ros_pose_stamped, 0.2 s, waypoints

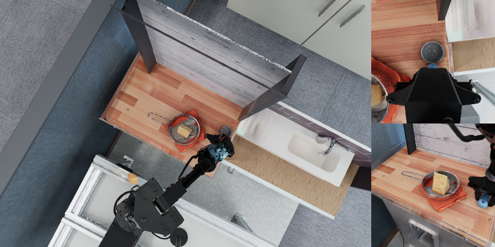R 305 -123 16, 17 -1 -98, -10 -100 0, 22. Camera 236 -42 902, 8 5 -100, 49 -87 0
pose: {position: {x: 0.3053, y: -0.1234, z: 0.0160}, orientation: {x: 0.995, y: -0.048, z: 0.088, w: 0.002}}
gripper: {position: 0.0218}

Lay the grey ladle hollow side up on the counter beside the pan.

pose: {position: {x: 0.3051, y: -0.1189, z: 0.0440}, orientation: {x: 0.995, y: -0.048, z: 0.084, w: 0.001}}
gripper: {position: 0.0072}
